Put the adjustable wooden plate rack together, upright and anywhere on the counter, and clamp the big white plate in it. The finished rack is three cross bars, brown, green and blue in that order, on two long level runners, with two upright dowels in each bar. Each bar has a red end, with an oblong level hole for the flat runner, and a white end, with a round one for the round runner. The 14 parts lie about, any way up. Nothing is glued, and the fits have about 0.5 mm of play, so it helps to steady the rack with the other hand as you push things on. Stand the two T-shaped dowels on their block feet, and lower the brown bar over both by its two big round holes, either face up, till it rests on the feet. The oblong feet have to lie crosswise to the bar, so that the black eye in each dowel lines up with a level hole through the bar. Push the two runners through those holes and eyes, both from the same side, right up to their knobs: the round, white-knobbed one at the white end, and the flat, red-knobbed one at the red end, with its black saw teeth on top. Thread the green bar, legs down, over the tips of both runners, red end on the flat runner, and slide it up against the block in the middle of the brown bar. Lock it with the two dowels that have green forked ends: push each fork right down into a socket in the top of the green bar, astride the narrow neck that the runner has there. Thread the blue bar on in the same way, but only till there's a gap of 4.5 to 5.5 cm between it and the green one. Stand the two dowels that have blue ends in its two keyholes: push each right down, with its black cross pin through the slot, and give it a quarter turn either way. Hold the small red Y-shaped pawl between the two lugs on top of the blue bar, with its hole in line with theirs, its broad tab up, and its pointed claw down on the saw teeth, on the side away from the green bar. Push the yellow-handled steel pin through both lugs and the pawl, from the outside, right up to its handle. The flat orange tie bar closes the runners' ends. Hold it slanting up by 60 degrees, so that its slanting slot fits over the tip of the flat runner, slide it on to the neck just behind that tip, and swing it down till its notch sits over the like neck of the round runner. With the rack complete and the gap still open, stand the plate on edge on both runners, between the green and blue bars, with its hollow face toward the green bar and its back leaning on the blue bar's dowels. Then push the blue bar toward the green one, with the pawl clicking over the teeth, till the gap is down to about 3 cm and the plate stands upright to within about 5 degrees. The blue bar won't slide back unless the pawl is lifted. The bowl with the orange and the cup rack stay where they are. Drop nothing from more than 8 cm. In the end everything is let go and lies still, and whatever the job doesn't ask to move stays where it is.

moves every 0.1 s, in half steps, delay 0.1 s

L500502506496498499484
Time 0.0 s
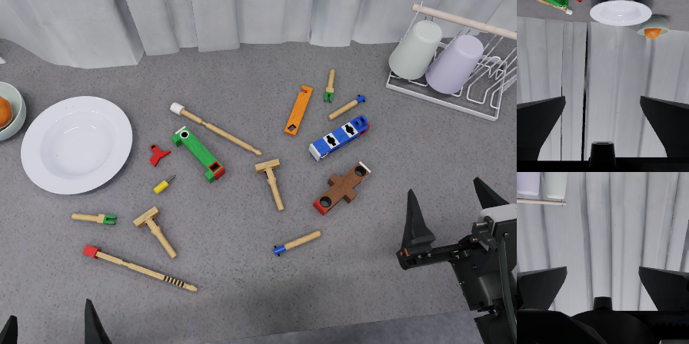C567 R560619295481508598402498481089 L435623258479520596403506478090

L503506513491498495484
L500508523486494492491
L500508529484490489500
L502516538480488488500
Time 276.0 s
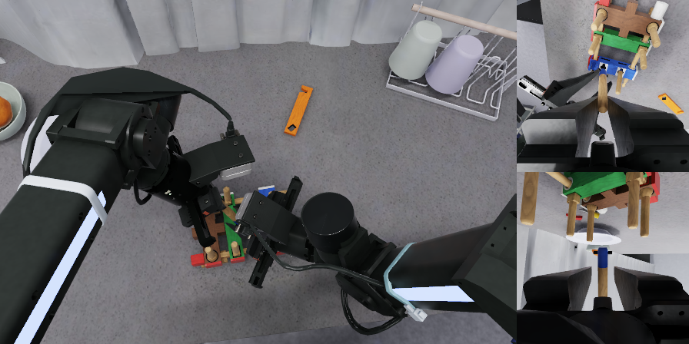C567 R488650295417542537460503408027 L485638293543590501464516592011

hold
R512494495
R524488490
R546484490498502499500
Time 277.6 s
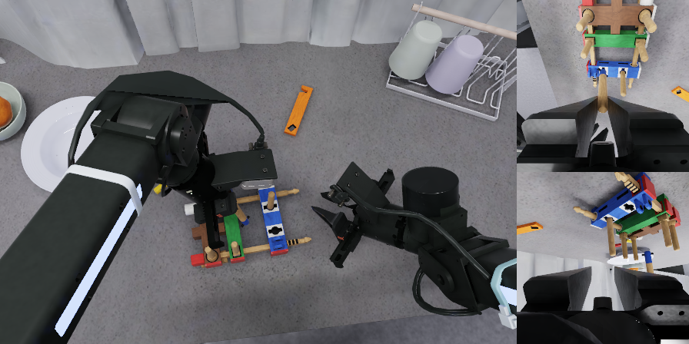C567 R527652302432558544439489422027 L491643294535593498487507599011

R541506509490508497500 L512510503505518505490
R555506517488510497500 L513514504505522505490
R572508524485514496500 L520518503507526506490
R543506510490508497500 L514512502503518503490
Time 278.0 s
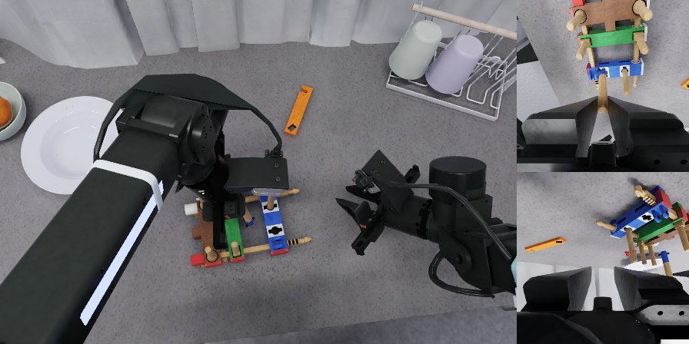C567 R538654306438563546432485428027 L494645294532595496500504600011

R542508507488506497500 L514512502505520505490
R555506513487510496500 L515516504506524508490
R558506516487512496500 L518518501504526507490
R549508509488510499500 L523520500504530507490
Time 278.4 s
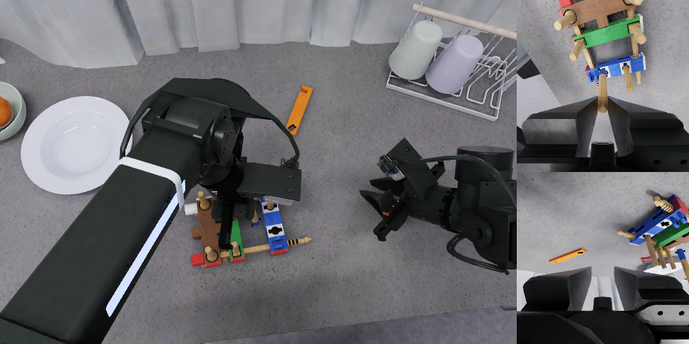C567 R547655309443569545426482435027 L497648294528596495514501599011

R543506508490508499500 L523522500506534508490
R529502506494504500500 L515516500505524505490
R510500501 L518518497503526505490
L518518501504528507490
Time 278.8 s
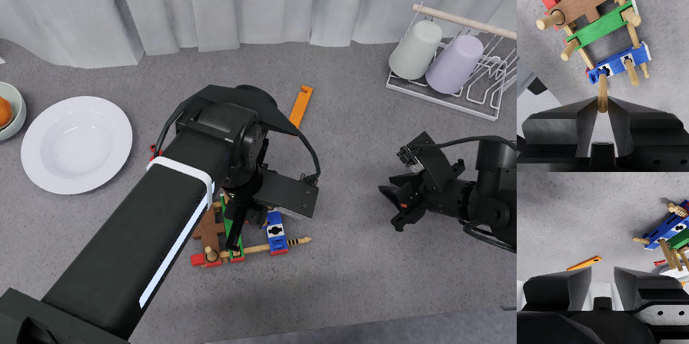C567 R554657310446572544423480439027 L500651294524597494531498595011

R496496499 L517518498502526507490
R496496499 L516516496503522505490
R498496499 L513512497503520505490
R498496499 L511512499503518505490
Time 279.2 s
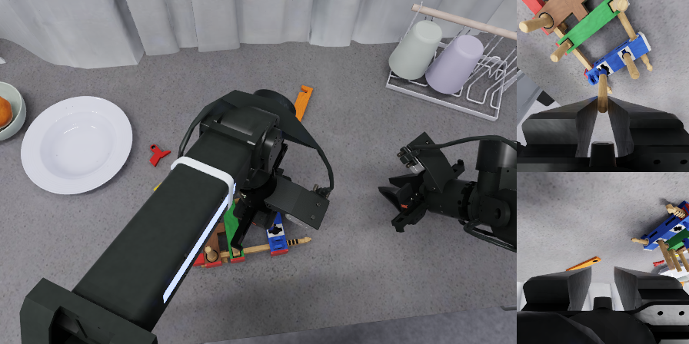C567 R553657309445571544424479439027 L503654293519598493545498589011

L511514499501516504490
L511512499501516504490
L509512496501516504490
L507510496499512502490
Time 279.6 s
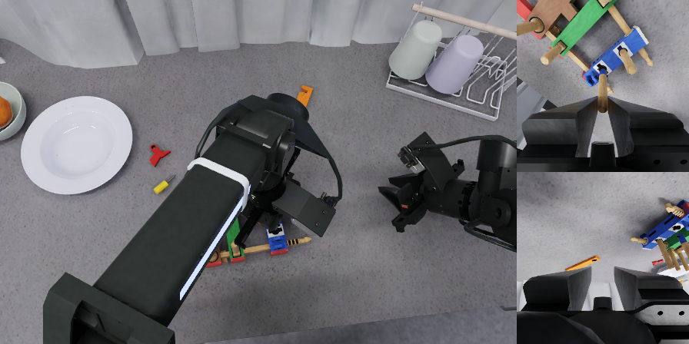C567 R553656310445571544424479438027 L505656293516598493554497584011

L503508497499508502490
L501504498
hold
hold
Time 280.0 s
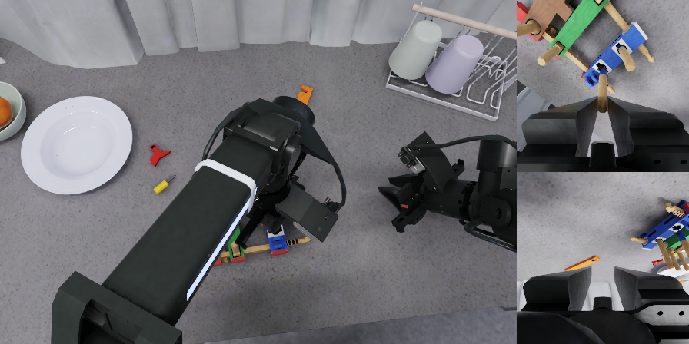C567 R553656310445571544424479438027 L506656293515599493557497582011

hold
hold
hold
hold
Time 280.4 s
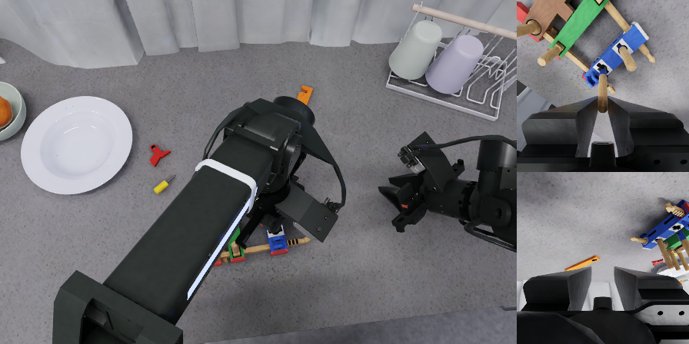C567 R553656310445571544424479438027 L506657292515599492557498582011

hold
L500504500
L500508500
L500510500
L500512500498502499490
L500508500
hold
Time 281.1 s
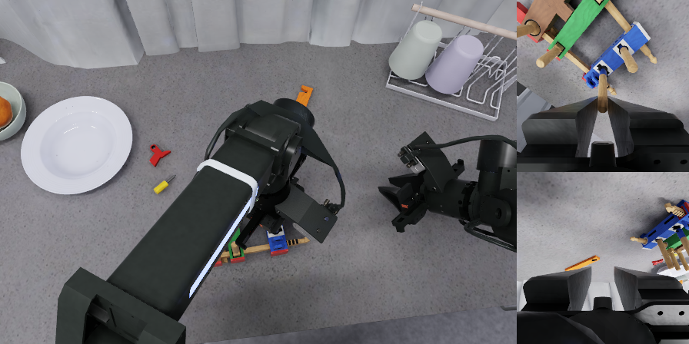C567 R553656310445571544424479438027 L506659292515599491558499582011

hold
hold
L501502502
L501506502
L502512501
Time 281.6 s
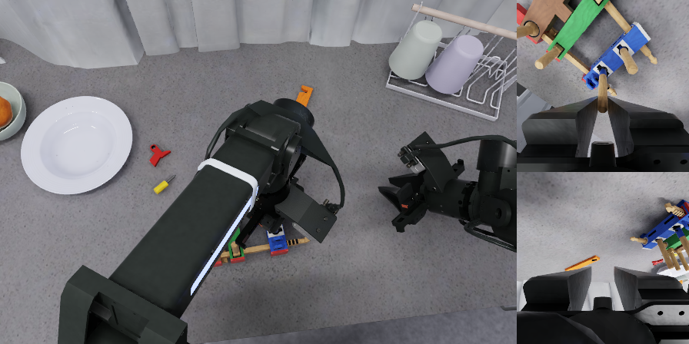C567 R553656310445571544424479438027 L506659292515599491558499582011

L502514501
L502518501
L502518499
L502518499
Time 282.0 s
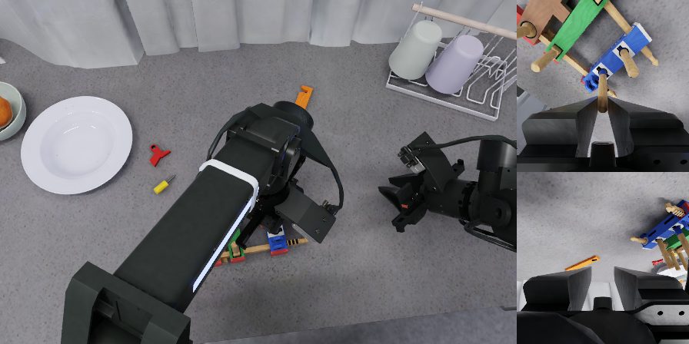C567 R553656310445571544424479438027 L506661293515599491558499582011

L500518500
L500518500
L500518500
L502516501
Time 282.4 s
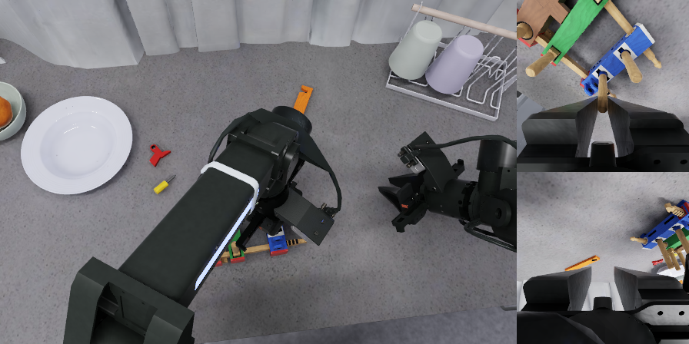C567 R553656310445571544424479438027 L506664293515599491558499582011

L502514501
L502510501
L501506498
L501504498
